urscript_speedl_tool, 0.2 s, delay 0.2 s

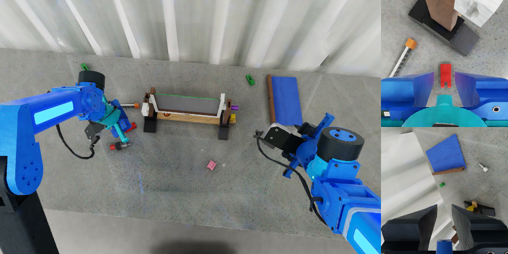R 259 565 222, 3 64 76, -40 71 -58, 22. L -200 707 310, 29 94 19, 50 2 -86, 30. Camera 750, 0 92 38, 100 0 0

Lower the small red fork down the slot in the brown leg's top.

speedl(in_tool([0.000, 0.000, 0.000, 0.00, 0.00, 0.00]), a=5) # right
rq_move(188) # right
speedl(in_tool([0.001, 0.001, 0.004, 0.00, 0.00, 0.00]), a=5) # left
rq_move(163) # left
